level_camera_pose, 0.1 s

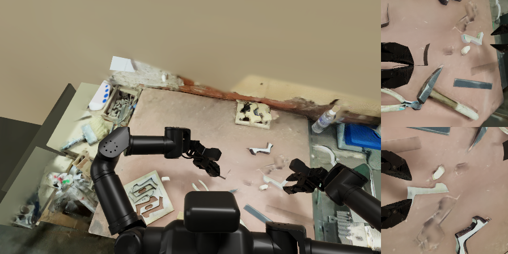R 454 1103 303, -28 94 18, 55 1 83, 39. L 121 1093 352, 56 78 -27, -44 0 -90, 2. Camera 1176, -1 87 50, 100 1 0
R614776326472594518555501583039 L530773338556578473456500410002

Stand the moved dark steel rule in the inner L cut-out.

R614776326472594518555500583040 L522773335552578467447500415000
